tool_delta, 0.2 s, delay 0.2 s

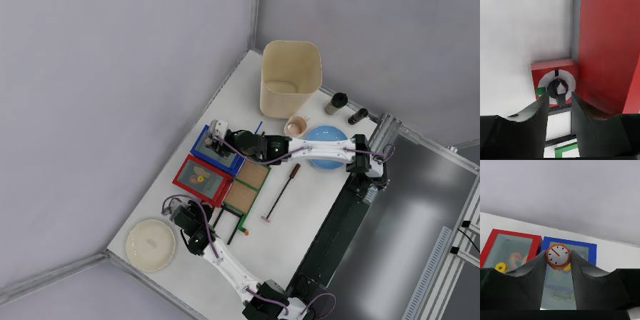R -109 755 205, -92 27 29, 30 1 95, 29. L -148 931 -35, -24 88 41, 46 -27 85, 29. Camera 986, 0 98 18, 100 0 0

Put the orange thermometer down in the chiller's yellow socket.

R505510507499507499471 L500500500500500500499
